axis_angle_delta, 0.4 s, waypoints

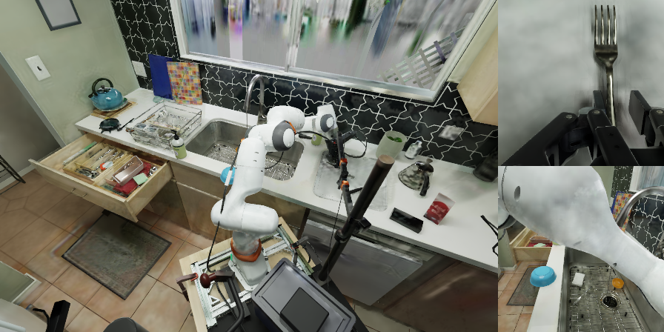R 178 -670 279, -52 -11 -84, -22 98 1, 29. Camera -439 200 1169, 65 -32 -69, -44 -90 1

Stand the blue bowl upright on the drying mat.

position: 2.3 11.3 4.2; rotation: 0.26 0.60 0.76 24.0; gripper: 2.9
